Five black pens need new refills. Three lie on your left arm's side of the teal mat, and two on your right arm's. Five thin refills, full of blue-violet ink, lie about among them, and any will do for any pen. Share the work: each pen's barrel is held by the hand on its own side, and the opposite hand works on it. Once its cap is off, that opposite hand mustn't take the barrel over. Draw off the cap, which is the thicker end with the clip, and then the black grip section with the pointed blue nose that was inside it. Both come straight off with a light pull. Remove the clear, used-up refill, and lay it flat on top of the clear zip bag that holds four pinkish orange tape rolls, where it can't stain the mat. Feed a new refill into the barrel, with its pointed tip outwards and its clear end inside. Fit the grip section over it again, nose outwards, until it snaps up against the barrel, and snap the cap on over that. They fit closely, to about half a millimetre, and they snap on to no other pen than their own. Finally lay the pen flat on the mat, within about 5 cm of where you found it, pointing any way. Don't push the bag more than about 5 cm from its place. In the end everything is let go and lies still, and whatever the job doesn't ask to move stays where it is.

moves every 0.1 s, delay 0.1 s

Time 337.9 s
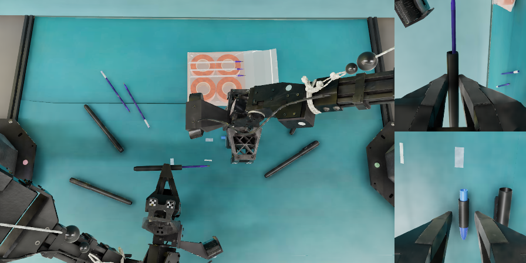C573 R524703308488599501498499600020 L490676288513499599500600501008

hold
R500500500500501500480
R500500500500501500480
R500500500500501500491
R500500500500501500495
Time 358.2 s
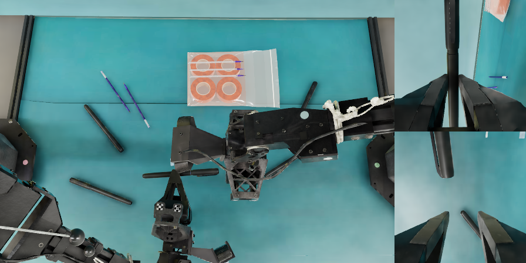C573 R526676286499600502508498600025 L493675283510508599512599491008

R526506505503542500500 L476496476475488472493
R524507505503544500500 L479500479476485472492
R524508506503544501500 L481500480476483473492
R524509506503545500500 L483502480477481474492
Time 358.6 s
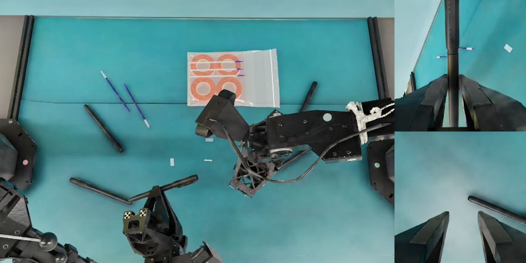C573 R533678287500600505560496580025 L485675276502533594547583469008

R524510506503545500500 L485502481478479474492
R524510507503545500500 L487503481478477474492
R525511507504544499500 L487503482479475475492
R526511507503544499500 L487504483480473476493
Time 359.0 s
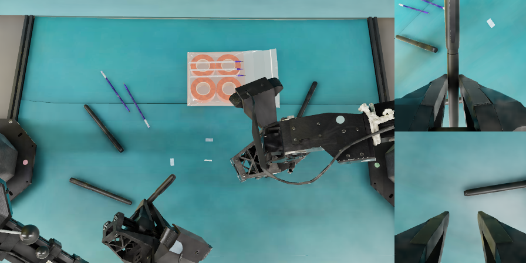C573 R538681289501600508594496533025 L479677270494557582579553469008

R526511507503544499500 L487504485481472477493
R525512508503545499500 L487507487482470479492
R525512509503545498500 L487509488482469480492
R525512510503546498500 L487511489483468482492
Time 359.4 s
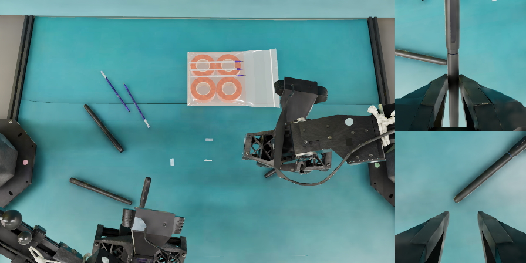C573 R544684290505599509597497476025 L475679264489576564598521492008

R524512509503546498500 L487511489483467483492
R523513508503545498500 L487513489484466485492
R522515508502543498500 L487514488484465486492
R521524507501527498500 L487517489485463488492
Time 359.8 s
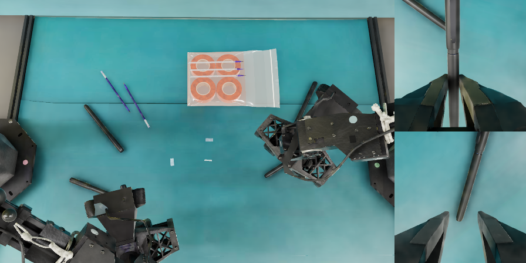C573 R549687292509599508568500427025 L471683259486589543595499531008

R519533506501512497500 L487520488485463489492
R515532504501503497500 L488526488485463491493
R514528504500501496500 L488532489485463492492
R512518504500500496500 L491537492489474496492
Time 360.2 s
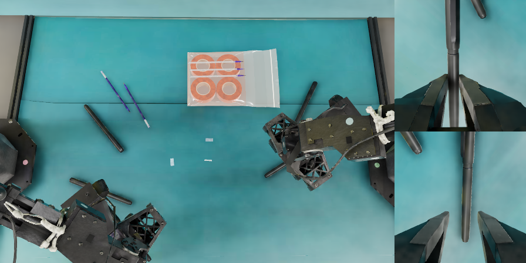C573 R551695293508599507555502417025 L468690255487597521570495571008

R512511504500501495500 L494538495493485498492
R512507503500501495500 L495533498497494501492
R512507504501501495500 L494529500499497503492
R511506503500501496500 L494519501499498503492
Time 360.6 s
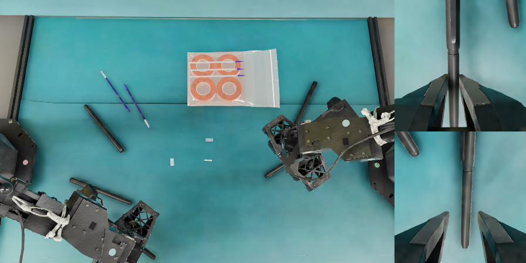C573 R552697293508599507555502417025 L468699253490599511557497582008

R512507503500501495500 L494513501500498503492
R509505503500501496500 L494510501500498503492
R506503502 L494510502500499504492
R503501501 L494509501500499504519
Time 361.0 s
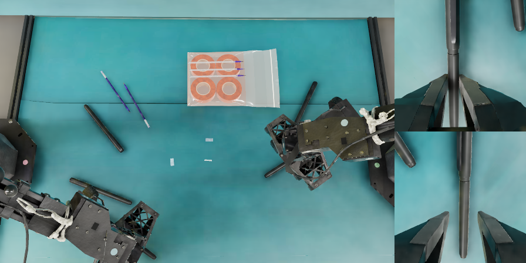C573 R554698294511599507554500416025 L468701253490599510557497582008

L494508502500499504519
L495507502500499503515
L497504501
L499502500
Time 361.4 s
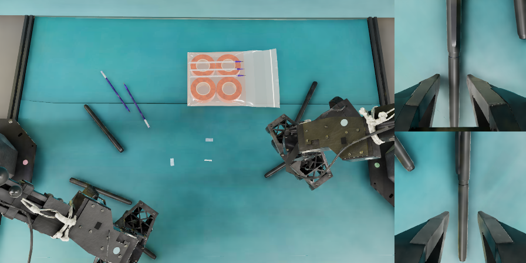C573 R554698294512599507554499416025 L467703254487599510555499583025

L499502500
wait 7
L499502500
hold
R500504500
R500507500500502500500
R500507500
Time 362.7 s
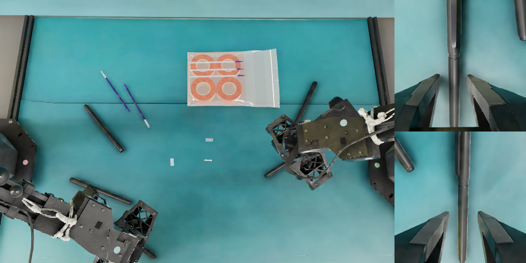C573 R555699294512599507554499416025 L466703254487599510555499583025

R500508500
R500508500
R500508500
R500505500
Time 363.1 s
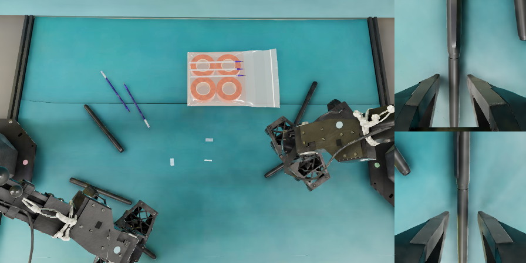C573 R555702294512599507554499416025 L466703254487599510555499583025

R500502500
hold
hold
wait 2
R500500500500501501474
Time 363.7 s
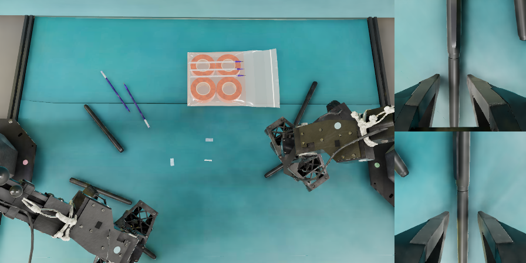C573 R555703294512599507553499415025 L466703254487599510555499583025

R500500500500501501474
R499500500500501501487
R499499500500500500492
R500500500500500500492
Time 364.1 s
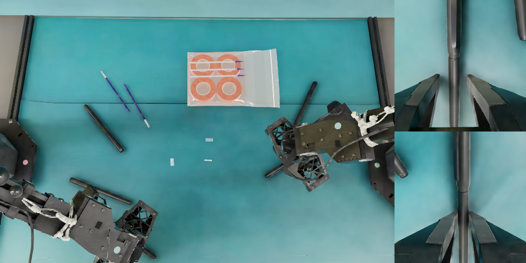C573 R555703294512599507553499415008 L466703254487599510555499583025

R500500500500500500492
R500486500
R500473500
R494458500504486496492 L500488500
R490452499508473492492 L499475499
R487458498511464487492 L501460506497508500500
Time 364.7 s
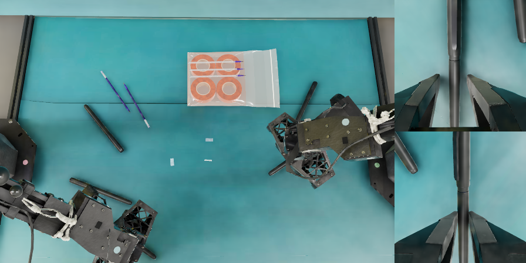C573 R555694295516598510559499419008 L465702254485598511555499583025

R485466497512461486492 L507448511493516499500
R484475498513462484492 L511451521489528500500
R484480499514463483492 L511458528486535501500
R483482498515464482492 L511464532484539502500
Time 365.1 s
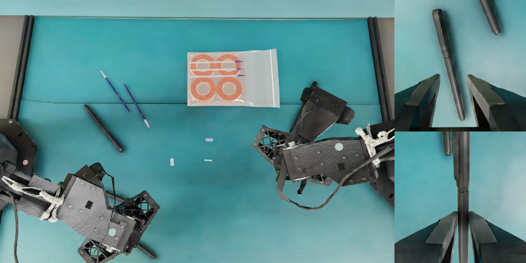C573 R551684294524591533588493453008 L465690259482598507575509565025

R481483498516465482492 L510465533484539501500
R480485497517467482492 L510465533484540501500
R480486497518468481492 L509465533484540502500
R478487496519469480492 L509465533485540502500
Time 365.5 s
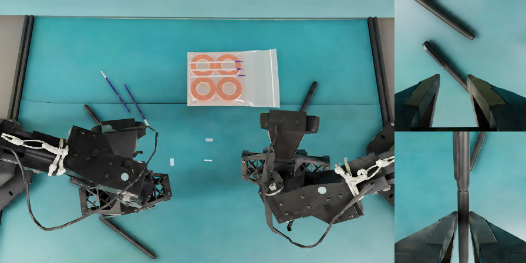C573 R547680294525577559596475491008 L467680271475597497596525515025

R476487496520471481492 L509466534485540502500
R474488495521473481492 L511468532485540502500
R472488495522475481492 L513471530486540502500
R469489494524477482492 L517474523486541503500
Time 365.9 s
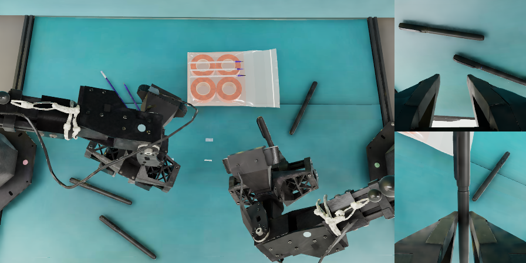C573 R540677294519555582585450515008 L468670283466594491587528459025

R467490494525479482492 L520476519486541503500
R462490491526481482492 L524478513486541503500
R458491490527483483492 L527479509487541502500
R447494487528485485492 L530483504487541502500
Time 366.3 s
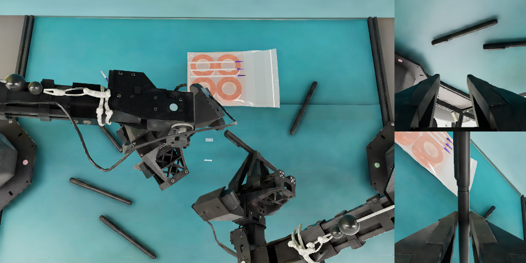C573 R530676293507525597564425515008 L475664289455589493551519416025

R437497486528488487492 L530484500487542502500
R440500485520492493492 L529489496489535501500
R447500487513495498492 L528493493491529500500
R461497493507498501492 L527504492496516499500
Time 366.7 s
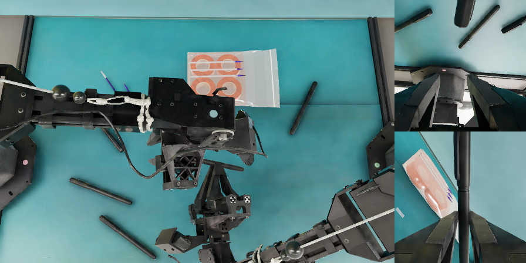C573 R510678288495497600548412500008 L484662290449586500506503400025

R472495497503500503492 L525512491499507498500
R485492499501500503492 L520512492500502497500
R493491500501500503492 L515508492500502496500
R496490500500500503492 L511500494500501496500
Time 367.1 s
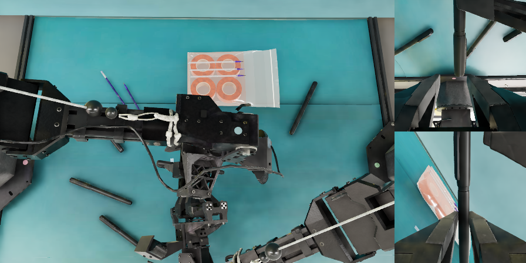C573 R502679287493493600546411497008 L491668289447585502497501400025

R497491500500500503492 L508495495500501496500
R497491500500500503492 L506492496500501496500
R497491499500500503492 L504492496501501496500
R497492499 L504491496501501496500
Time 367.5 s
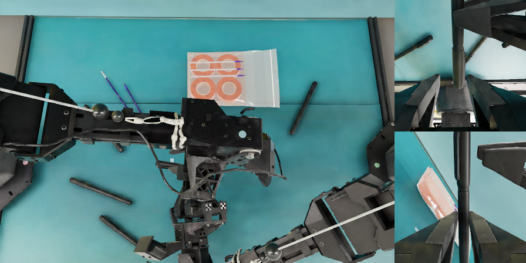C573 R502679287493493600547412497008 L492670288447585502496501400025

R499494501 L504491496500501496500
R499495500 L503492497500501497500
R500496501 L502493499500500497500
R499496500 L501494499
